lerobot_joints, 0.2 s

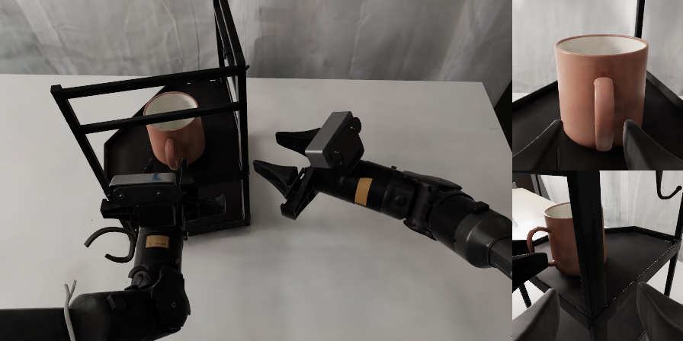R joints 21 91 -52 -67 -46 50, 363 -23 239, 49 85 -20, 86 -50 -1, 57. L joints -56 92 -37 -69 -66 36, 352 129 211, 99 8 -11, 8 -100 -2, 44. Camera -6 -10 707, 59 2 -81, 3 -100 0
{"right_j1.pos": 21.0, "right_j2.pos": 91.1, "right_j3.pos": -51.6, "right_j4.pos": -66.7, "right_j5.pos": -46.1, "right_j6.pos": 50.1, "right_grip.pos": 57, "left_j1.pos": -55.8, "left_j2.pos": 91.7, "left_j3.pos": -37.0, "left_j4.pos": -68.6, "left_j5.pos": -66.5, "left_j6.pos": 36.3, "left_grip.pos": 44}

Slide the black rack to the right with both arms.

{"right_j1.pos": 21.0, "right_j2.pos": 91.1, "right_j3.pos": -51.6, "right_j4.pos": -66.7, "right_j5.pos": -46.1, "right_j6.pos": 50.1, "right_grip.pos": 56, "left_j1.pos": -60.1, "left_j2.pos": 83.2, "left_j3.pos": -30.0, "left_j4.pos": -65.7, "left_j5.pos": -65.7, "left_j6.pos": 34.0, "left_grip.pos": 44}
